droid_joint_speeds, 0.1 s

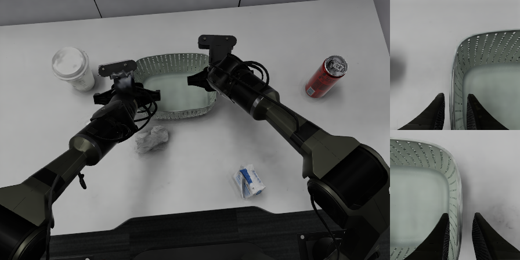R joints 33 117 -91 -19 50 42, 427 -86 117, 41 -1 -91, 1 -100 1, 20. L joints -32 106 -66 47 26 -66, 422 120 111, 62 -2 -78, -4 -100 0, 19. Camera 99 -2 859, 26 -2 -96, -9 -100 0

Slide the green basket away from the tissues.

[-0.24, -0.25, 0.28, 0.62, -0.21, -1.21, 0.84, 0.40, 0.00, -0.15, -1.80, -0.03, 2.48, 0.80]
